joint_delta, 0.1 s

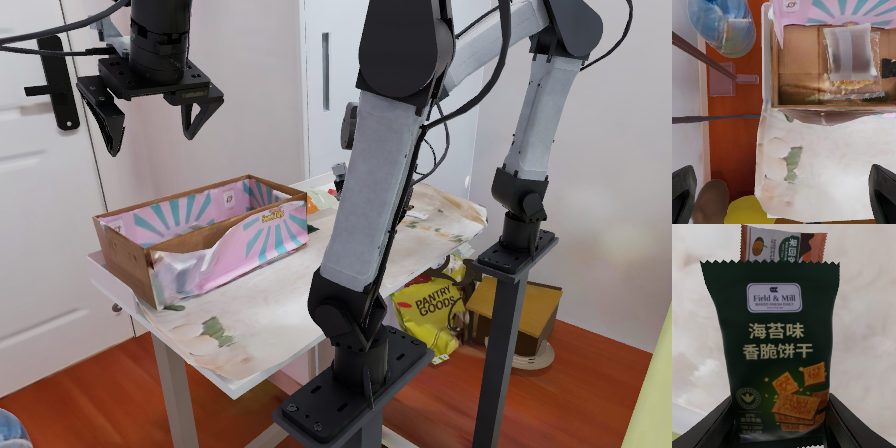R joints 53 82 49 -49 5 25, 168 -33 61, 17 7 -98, 47 -89 2, 48. L joints 20 77 90 -79 9 19, 274 306 271, 43 0 -90, 0 -100 0, 98. Camera -276 573 401, 62 -68 -40, -74 -67 -1

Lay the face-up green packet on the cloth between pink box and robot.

R603615610495564759495 L500500500500500500501
